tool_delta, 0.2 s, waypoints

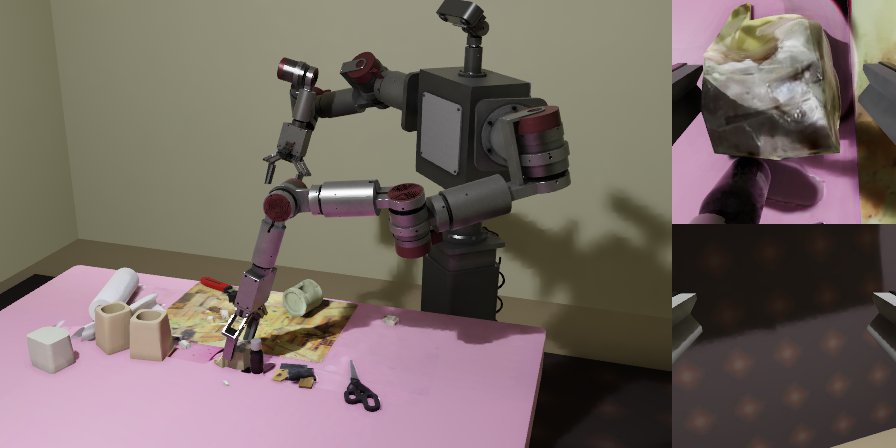R -168 725 2285, -28 95 -11, -86 -20 47, 82. L -212 842 1516, -28 96 6, 38 6 92, 76. Camera 869, 0 34 94, 100 0 0

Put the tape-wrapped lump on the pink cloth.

R500500500 L500499500500500500480
